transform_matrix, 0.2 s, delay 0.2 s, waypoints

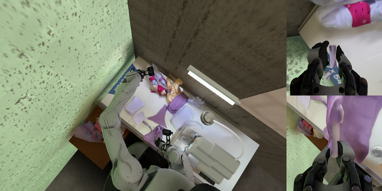R 189 169 53, 2 63 -78, 29 -75 -60, 12. L 545 535 75, 50 3 -86, -58 -72 -37, 14. Camera 218 303 1330, 15 10 -98, 57 -82 0
right matrix: 0.958 0.286 0.019 0.189 0.211 -0.747 0.631 0.169 0.195 -0.600 -0.776 0.053; gripper: 0.012
left matrix: 0.638 -0.585 0.502 0.545 -0.690 -0.723 0.034 0.535 0.343 -0.368 -0.864 0.075; gripper: 0.014

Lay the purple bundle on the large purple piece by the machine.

right matrix: 0.957 0.290 0.021 0.186 0.214 -0.750 0.626 0.167 0.197 -0.594 -0.780 0.031; gripper: 0.000
left matrix: 0.597 -0.619 0.510 0.547 -0.738 -0.673 0.049 0.542 0.313 -0.406 -0.859 0.021; gripper: 0.000
